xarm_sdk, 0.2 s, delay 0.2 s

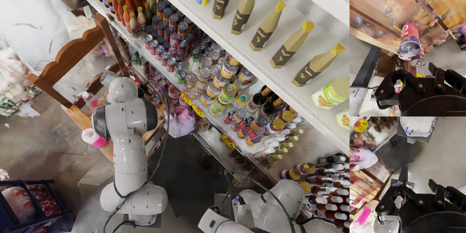R -69 -22 456, -2 9 -100, -98 -21 0, 72. L 549 325 113, -1 -61 -80, 100 1 -3, 72. Camera 72 133 1335, 30 2 -95, 8 -100 0
right.set_servo_cartesian([-68.5, -21.8, 456.3, 179.9, 5.0, -77.9])
right.set_gripper_position(687)
left.set_servo_cartesian([549.4, 325.1, 112.9, -178.0, 37.3, 92.1])
left.set_gripper_position(690)

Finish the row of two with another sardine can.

right.set_servo_cartesian([-68.5, -22.0, 456.2, 179.8, 5.1, -77.9])
right.set_gripper_position(684)
left.set_servo_cartesian([556.1, 326.2, 107.4, -179.8, 37.0, 90.7])
left.set_gripper_position(685)
